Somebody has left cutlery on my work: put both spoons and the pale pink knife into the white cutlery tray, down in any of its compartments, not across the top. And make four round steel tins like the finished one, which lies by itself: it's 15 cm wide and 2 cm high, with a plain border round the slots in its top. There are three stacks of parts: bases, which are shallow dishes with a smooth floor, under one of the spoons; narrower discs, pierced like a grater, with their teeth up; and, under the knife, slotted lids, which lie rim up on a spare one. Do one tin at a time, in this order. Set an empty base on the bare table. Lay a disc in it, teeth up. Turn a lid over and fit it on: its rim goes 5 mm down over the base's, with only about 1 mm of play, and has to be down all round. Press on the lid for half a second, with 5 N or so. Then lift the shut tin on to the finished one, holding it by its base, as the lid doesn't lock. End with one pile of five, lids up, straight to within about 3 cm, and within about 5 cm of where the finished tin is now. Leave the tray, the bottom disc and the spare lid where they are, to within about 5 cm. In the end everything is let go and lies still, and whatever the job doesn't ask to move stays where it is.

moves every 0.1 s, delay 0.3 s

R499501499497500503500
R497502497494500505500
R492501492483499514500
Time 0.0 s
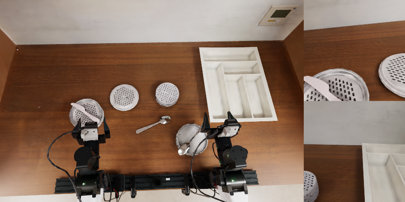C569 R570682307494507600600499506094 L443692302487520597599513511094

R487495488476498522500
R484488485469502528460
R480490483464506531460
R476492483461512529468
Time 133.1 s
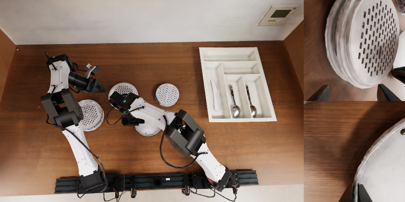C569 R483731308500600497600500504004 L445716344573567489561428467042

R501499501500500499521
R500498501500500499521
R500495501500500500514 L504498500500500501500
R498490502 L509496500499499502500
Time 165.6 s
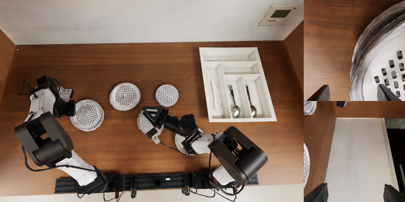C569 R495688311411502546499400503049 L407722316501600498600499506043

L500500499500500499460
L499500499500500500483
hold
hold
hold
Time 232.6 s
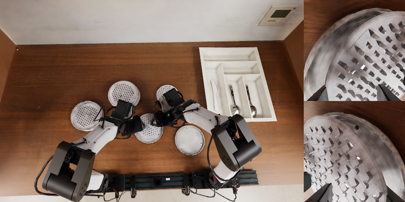C569 R508725305444583491581556517042 L493725301550586511583449521042

R509509500497500496500 L485496497
R510507505499500496500 L481496498
R515508507500500495500 L480494497
R519508510502500494500 L479494496
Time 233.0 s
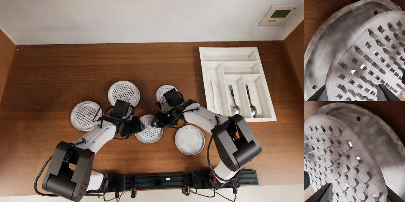C569 R508724303444582487580558515042 L492723299554584508581446521042

R522506514503501495500 L481495496500500504500
R524505517504502495500 L483498497499500504500
R521504517505502496500 L485503496499499505500
R518501516505501496500 L486508497498499505500
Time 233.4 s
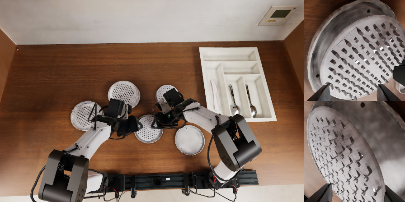C569 R510724300445581482580558515042 L489718299557582509580443519042

R517499515505501496500 L486510496498498505500
R517498516505502495500 L486511495497498505500
R516498516505502495500 L486511495497498505500
R516499515505502495500 L486512495497498505500
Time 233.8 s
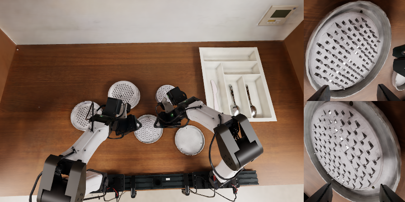C569 R512722301444581481580558514042 L489716299557581509580442517042

R516499515505502496500 L488511496497498505500
R515501515505502496500 L491510495497499505500
R514503515505503495500 L494509495497499504500
R513505514505503495500 L496508496498499502500
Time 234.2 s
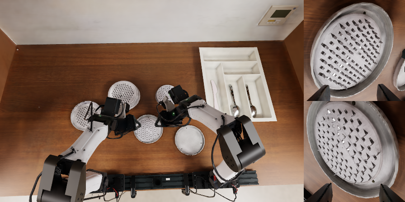C569 R514720301444581481580558515042 L487717299556582510580443519042

R513506513504503495500 L497507495
R513506513504503495500 L498505496
R513507513504503495500 L500503499
R512507511504502495500
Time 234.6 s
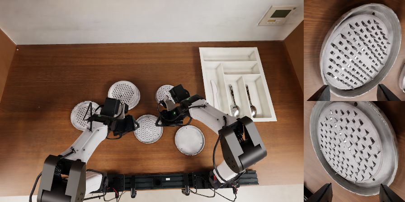C569 R514719302444581482579559515042 L486718298554584509582446520042

R509506508503501495500
R505505506502500497500
R502503504
R501503501
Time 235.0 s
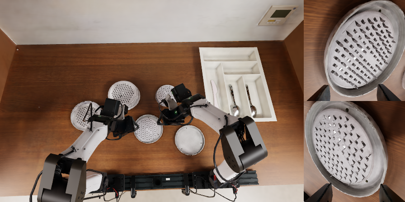C569 R516720304446583485581556515042 L485719298553584508582446521042

R501503500
R500503499
R500503499
R500503499
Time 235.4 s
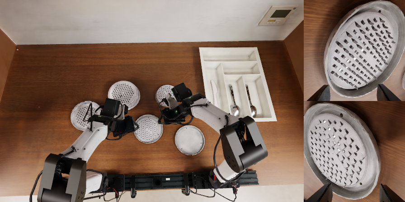C569 R517720305447584487582555516042 L485719298553584508582446521042

R500502499
hold
hold
hold
R498498500504497501500 L492497501501500502500
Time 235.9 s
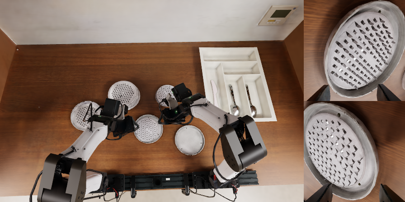C569 R517721305447584486582554516042 L485719298553584508582446521042

R497496500507495502500 L484495503502500504500
R493490500521485505500 L463488509504501510500
R490484497532476507500 L446481517508502514500
R490478493542469507509 L435473528513505517500
R487477490547464506508 L430470531515508519500
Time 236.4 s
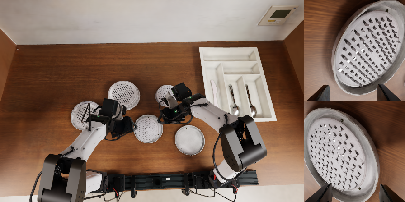C569 R516720308445583492580555524042 L480720296551586505583450526042

R488479490550464503500 L428470529512510521500
R489482489551464501500 L427473525509511522500
R490483489553466499500 L428477523505512521500
R489484489554468497500 L430479520501512520500
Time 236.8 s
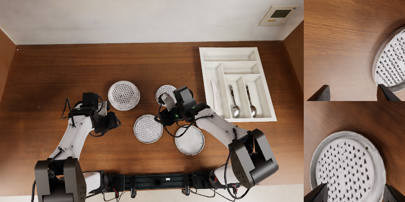C569 R511712311435574514559538571049 L459712303537592512589462524042

R488483489557470495500 L431479519499512519500
R488483490559472494500 L430478519498512519500
R489485490559476493500 L433479517497511517500
R490487490558479492500 L437480515495511516500
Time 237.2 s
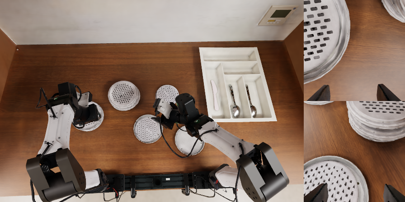C569 R506703312424557533530486594049 L437706309521597510596477518042

R490490489557483491500 L444482513495510514500
R490494490556486490500 L450483512495509512500
R490499490553491489500 L462486508496508509500
R489500491552494490500 L471489506497507507500
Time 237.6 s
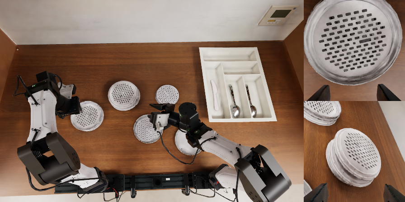C569 R500692314415527545512426566049 L418701314509600503599491512042

R492504492539496491500 L483492503498505505500
R496510492526499491500 L489493502499504504500
R499510492513500493500 L493494501500503504500
R499510491506500495500 L494494502500502503500
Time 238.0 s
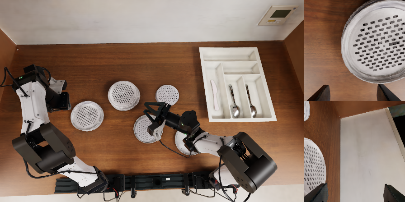C569 R496686314412502547505401514049 L409699316504600499600496507042

R500510492501500496500 L495494501
R501510492499500497500 L495494502
R501509492497500498500 L496495501
R501509492497500498500 L497497501
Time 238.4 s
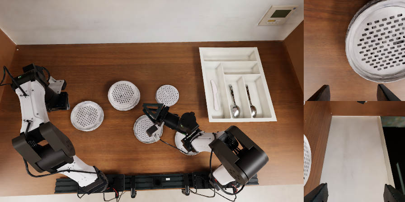C569 R495686314411500546500400500049 L408699316503600499600498506042

R501506494
R501503497
hold
hold
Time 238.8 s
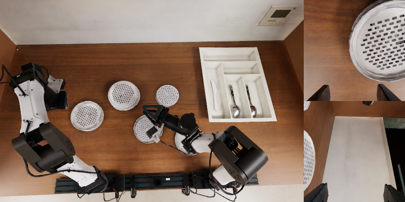C569 R495688312411502546498400502049 L407697317501600499600499505042

R500498499
R500497499
R500497499
R500497500
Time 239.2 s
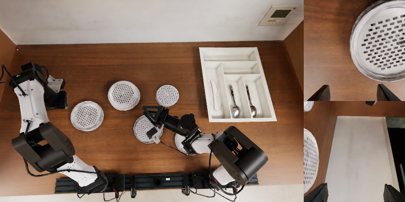C569 R496689312411503546498400502049 L407697317501600499600499505042

hold
hold
hold
L500505499
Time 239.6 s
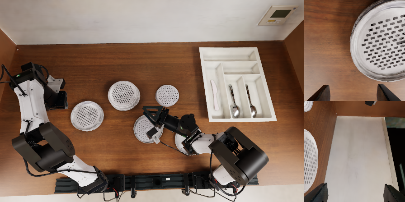C569 R496688312411503546498400502049 L407697317501600499600499505042

L499510499
L500524497
L501538495
L504546492497500498500
L504545492497500498500
L505538492497500498500
L505532492497500498500
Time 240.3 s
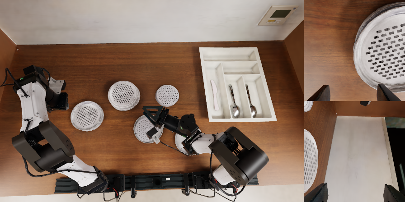C569 R496688312411503546498400502049 L406706318499600501600500505042

L504527493
L504524493
L504522493
L504517494
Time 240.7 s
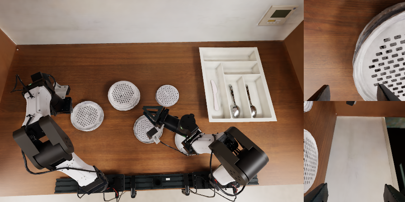C569 R496688312411503546498400502049 L406716317500600500600500506042

L505515494
L504514494
L505515493
L505516493
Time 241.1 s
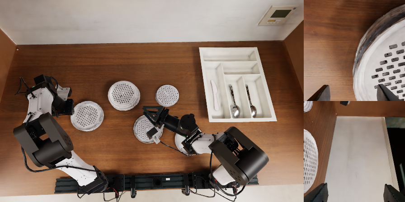C569 R496688312411503546498400502049 L406720317500600500600500506042

L505515493
L504513494
L504510494
L504509494
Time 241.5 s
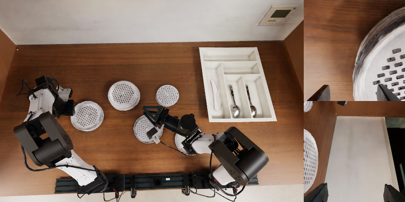C569 R496688312411503546498400502049 L406722317500600500600500506042

L504508494
L505508493
L505508493
L504507494
L503504496
L502502498
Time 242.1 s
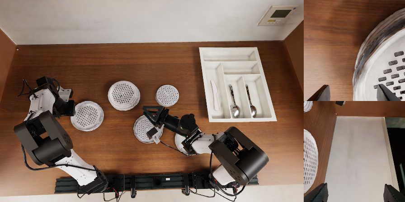C569 R496688312411503546498400502049 L406724316501600499600499506042

L501502499
L501501499
hold
hold
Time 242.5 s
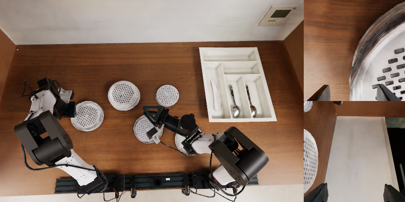C569 R496688312411503546498400502049 L407725316501600498600499506042

hold
L501500499500501500460
L501500499500501500460
L499500498499500502484
hold
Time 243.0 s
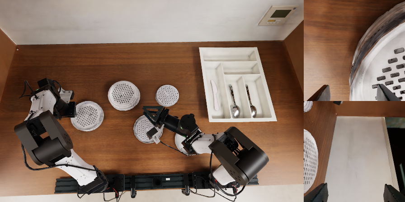C569 R496688312411503546498400502049 L407725316502600499600498506016

hold
hold
L499496499
L499492499
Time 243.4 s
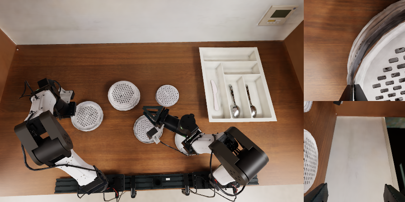C569 R496688312411503546498400502049 L407725316502600498600498505003

L503481500500501501498
L505470503
L515458511503504502498
L522446522507506503498
L536439529509508504498
L544438530509508503498
L549442529509508502498
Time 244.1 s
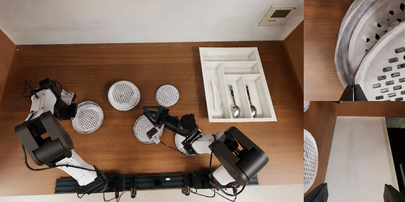C569 R496688312411503546498400502049 L412720312503599490600497501003

L550445528509508502498
L550447526509507501498
L550448524508507501498
L543454522508505501498
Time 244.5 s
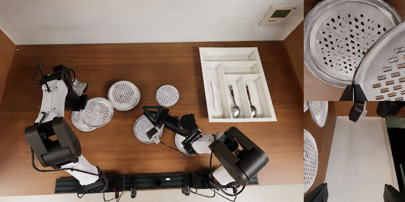C569 R496688312411503546498400502049 L428706319501600491599497486003

L535462519508503500498
L526472514506501500498
L516481510505499499498
L515485510504500499498
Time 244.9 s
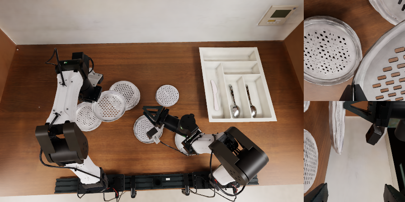C569 R496688312411503546498400502049 L443694324500600495597499475003

L515486509
L517486510503501499498
L516487509
L514488508
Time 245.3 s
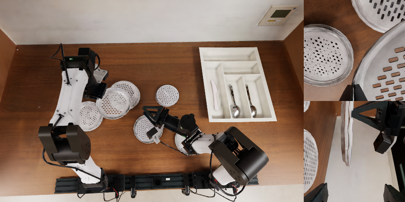C569 R496688312411503546498400502049 L448691326499600496596499473003

L513488507503500499498
L513489508
L513490508503500499498
L511491507
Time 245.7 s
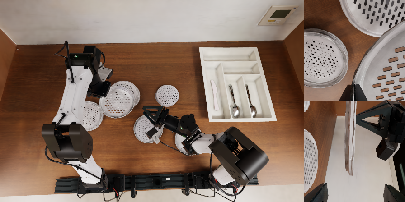C569 R496688312411503546498400502049 L451690327499600496596499471003

L508491506
L505490505
L505490505
L505490505
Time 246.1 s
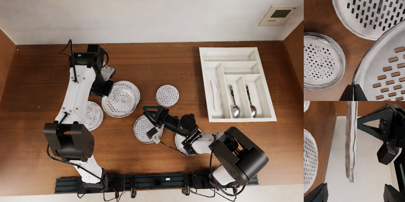C569 R496688312411503546498400502049 L453690328499600496595500470003

L505490505
L504493504
L503496502
L502498501
hold
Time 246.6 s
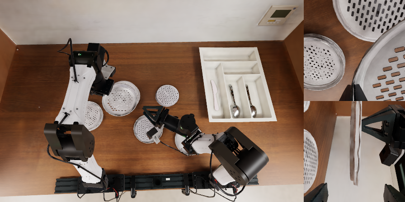C569 R496688312411503546498400502049 L454688329499600498596500471003

hold
hold
hold
R497500501
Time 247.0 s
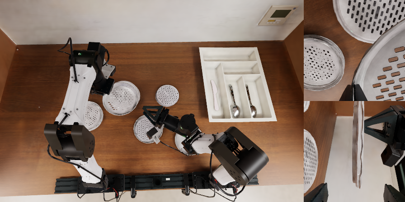C569 R496688312411503546498400502049 L454687329499600499596500472003

R494501502
R486502505
R480505506
R483510504
R486513504497500498500
R487514505497501498500
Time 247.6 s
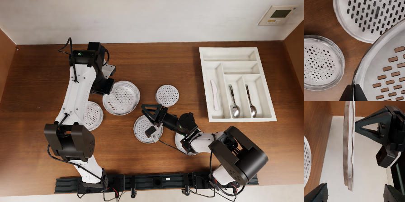C569 R492685314411500546500400500049 L454687329499600499596500472003

R487513505497500498500
R488512504497500498500
R490512503497500498500
R489513502497500497500
